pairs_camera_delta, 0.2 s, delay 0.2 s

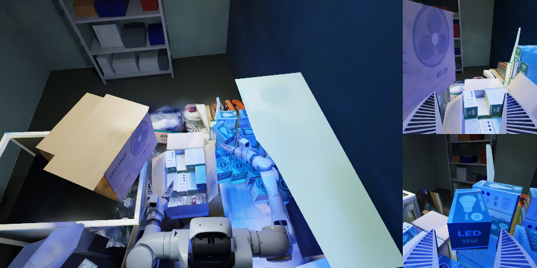R 180 42 1408, -48 -40 78, 84 -46 28, 114. L -223 271 1206, 0 -60 80, 100 -1 0, 119. Camera 1524, -3 -55 -84

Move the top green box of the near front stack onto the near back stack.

R: position x=-4 y=-7 z=+11 rotation rx=+0.0 ry=+0.4 rz=+0.2 grip=-5 | L: grip=-1
